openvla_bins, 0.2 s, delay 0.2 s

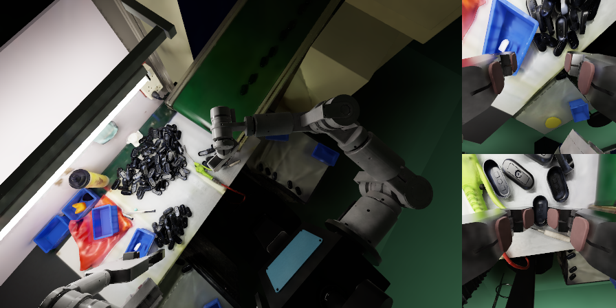R -41 46 1034, -3 17 99, 73 -67 14, 27. L -367 454 846, 5 27 96, 100 -9 -3, 102. Camera 1037, 1 -21 -98

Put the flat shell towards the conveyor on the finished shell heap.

128 127 119 128 128 128 67 128 128 128 128 128 128 255
